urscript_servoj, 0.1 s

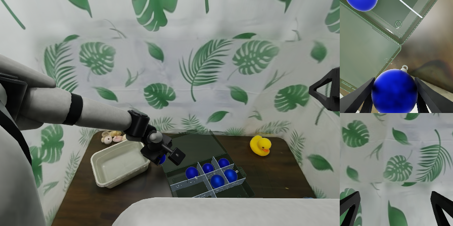R joints 50 71 126 -141 10 -68 -73, 319 -259 516, 79 -2 -61, 2 100 0, 89. L joints -67 38 -100 -96 -5 15 -41, 396 98 130, -1 -12 -99, -81 58 -6, 47. Torso joints 720. Base. Camera 62 60 708, 71 0 -71, 1 -100 0
servoj([0.8641, 1.2451, 2.2076, -2.4560, 0.1729, -1.1927, -1.2759]) # right
rq_move(2) # right
servoj([-1.1725, 0.6609, -1.7472, -1.6787, -0.0798, 0.2656, -0.7117]) # left
rq_move(120) # left
set_torso([0.720])
set_base([0.000, 0.000, 0.0000])

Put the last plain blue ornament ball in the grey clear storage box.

servoj([-1.2070, 0.5941, -1.8005, -1.6784, -0.1404, 0.2303, -0.7247]) # left
rq_move(134) # left
set_base([0.000, 0.000, -0.0003])
